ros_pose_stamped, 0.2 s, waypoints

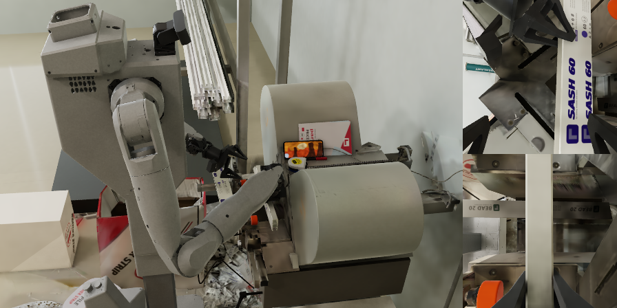R 439 -5 101, 3 46 -89, 100 -1 3, 21. L 357 130 164, 78 -60 -20, -27 -4 -96, 87. Camera 68 -1468 1340, 13 82 -56, 99 -15 0
right_pose: {position: {x: 0.4391, y: -0.0046, z: 0.1008}, orientation: {x: -0.687, y: -0.687, z: -0.176, w: 0.158}}
right_gripper: {position: 0.0208}
left_pose: {position: {x: 0.3572, y: 0.1299, z: 0.1643}, orientation: {x: -0.408, y: 0.657, z: -0.594, w: 0.221}}
left_gripper: {position: 0.0869}

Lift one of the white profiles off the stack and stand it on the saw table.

right_pose: {position: {x: 0.4437, y: -0.0012, z: 0.0468}, orientation: {x: -0.686, y: -0.686, z: -0.184, w: 0.155}}
right_gripper: {position: 0.0000}
left_pose: {position: {x: 0.3033, y: 0.1738, z: 0.1393}, orientation: {x: -0.519, y: 0.697, z: -0.488, w: 0.077}}
left_gripper: {position: 0.0883}
